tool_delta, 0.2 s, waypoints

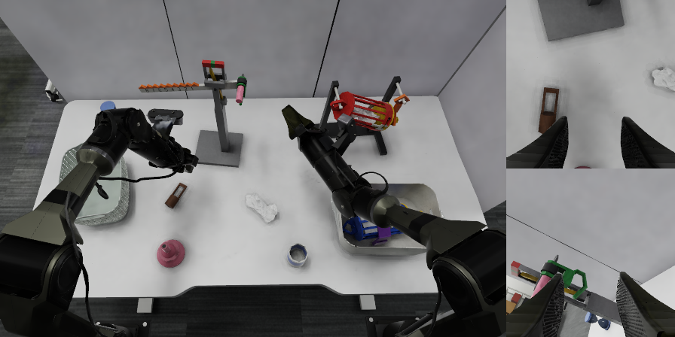R 83 593 438, -49 -3 87, 41 87 26, 39. L -167 682 362, 27 95 14, 92 -21 -32, 38. Camera 857, 0 89 46, 100 0 0

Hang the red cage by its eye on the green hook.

R504511494493497485501 L480474536508490506501
